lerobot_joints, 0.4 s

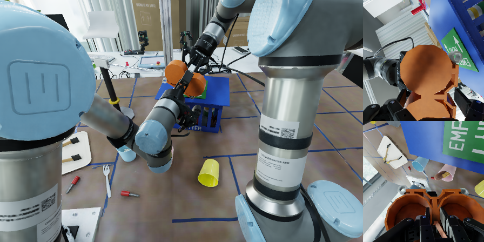R joints 91 -69 75 -51 -55 -8, 458 -71 307, -60 57 -56, -30 -81 -50, 23. L joints -132 -116 -127 61 112 119, 440 -63 305, 94 -33 -3, 14 48 -86, 80. Camera -144 -25 651, 73 -3 -68, -6 -100 -2
{"right_j1.pos": 91.4, "right_j2.pos": -69.0, "right_j3.pos": 74.6, "right_j4.pos": -51.2, "right_j5.pos": -54.7, "right_j6.pos": -8.2, "right_grip.pos": 27, "left_j1.pos": -131.8, "left_j2.pos": -116.2, "left_j3.pos": -127.1, "left_j4.pos": 60.8, "left_j5.pos": 111.8, "left_j6.pos": 118.8, "left_grip.pos": 95}

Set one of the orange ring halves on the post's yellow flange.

{"right_j1.pos": 91.4, "right_j2.pos": -69.0, "right_j3.pos": 74.6, "right_j4.pos": -51.2, "right_j5.pos": -54.7, "right_j6.pos": -8.2, "right_grip.pos": 0, "left_j1.pos": -132.0, "left_j2.pos": -110.7, "left_j3.pos": -132.0, "left_j4.pos": 58.1, "left_j5.pos": 112.0, "left_j6.pos": 117.0, "left_grip.pos": 95}
